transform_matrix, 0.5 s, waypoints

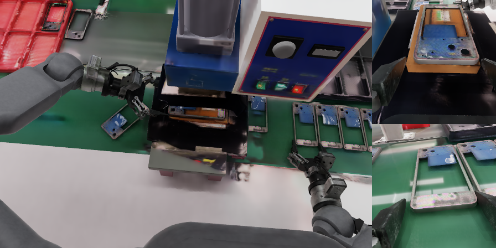R 464 -325 7, 92 1 -38, 1 -100 0, 83. L 486 132 165, 0 -93 -37, -100 1 -1, 88. Camera 91 43 878, 42 4 -91, 10 -100 0
right matrix: 0.381 0.015 0.924 0.464 0.003 -1.000 0.015 -0.325 0.925 -0.003 -0.381 0.007; gripper: 0.083
left matrix: -0.007 -1.000 -0.003 0.486 -0.370 0.005 -0.929 0.132 0.929 -0.005 -0.370 0.165; gripper: 0.088

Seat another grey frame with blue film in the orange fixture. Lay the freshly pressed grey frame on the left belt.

right matrix: 0.375 0.017 0.927 0.467 0.004 -1.000 0.017 -0.326 0.927 -0.003 -0.375 0.014; gripper: 0.063
left matrix: -0.009 -1.000 -0.017 0.483 -0.373 0.019 -0.928 0.114 0.928 -0.002 -0.373 0.164; gripper: 0.063
